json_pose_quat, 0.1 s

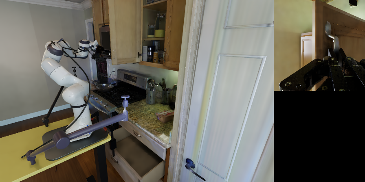R 448 306 600, 59 -73 -34, 78 63 0, 11. Camera -232 -983 725, 57 74 -34, 79 -61 0
{"arm": {"position": [0.448, 0.306, 0.600], "rotation": [0.519, 0.353, 0.738, -0.249], "gripper": 0.011}}

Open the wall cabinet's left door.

{"arm": {"position": [0.447, 0.307, 0.598], "rotation": [0.516, 0.350, 0.740, -0.250], "gripper": 0.005}}
